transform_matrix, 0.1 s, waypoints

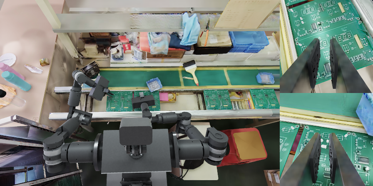R 413 -41 157, 70 9 -71, 15 -99 2, 9. L 406 182 176, -16 -59 -79, -94 33 -5, 11. Camera -28 -3 1302, 37 -3 -93, -2 -100 2
right matrix: 0.696 0.150 0.702 0.413 0.122 -0.988 0.091 -0.041 0.708 0.022 -0.706 0.157; gripper: 0.009
left matrix: -0.291 -0.943 -0.164 0.406 -0.740 0.330 -0.586 0.182 0.607 -0.049 -0.793 0.176; gripper: 0.011

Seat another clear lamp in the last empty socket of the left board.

right matrix: 0.658 0.134 0.741 0.413 0.102 -0.991 0.090 -0.041 0.746 0.016 -0.665 0.145; gripper: 0.007
left matrix: -0.301 -0.940 -0.163 0.406 -0.741 0.338 -0.581 0.182 0.601 -0.054 -0.798 0.176; gripper: 0.010
